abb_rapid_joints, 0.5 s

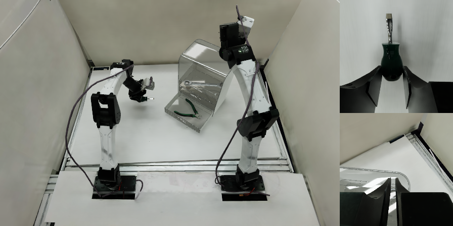R joints 15 116 139 -53 42 22, 511 -269 376, 79 -48 -37, -52 -86 0, 7. L joints -6 136 124 -75 29 82, 464 209 84, 2 -49 -87, -100 -3 -1, 33. Camera -184 13 956, 53 2 -85, 0 -100 -3
T_ROB_R: MoveAbsJ [15.0,116.5,138.9,-53.5,42.1,22.0], vmax, fine, tool0;
T_ROB_R: g_MoveTo 6.8;
T_ROB_L: MoveAbsJ [-5.6,135.5,123.7,-74.6,29.0,82.2], vmax, fine, tool0;
T_ROB_L: g_MoveTo 32.8;

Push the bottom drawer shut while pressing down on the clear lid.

T_ROB_R: MoveAbsJ [15.1,112.9,129.1,-47.2,42.3,22.0], vmax, fine, tool0;
T_ROB_R: g_MoveTo 6.1;
T_ROB_L: MoveAbsJ [-8.1,133.1,121.1,-71.7,28.6,80.4], vmax, fine, tool0;
T_ROB_L: g_MoveTo 0.0;
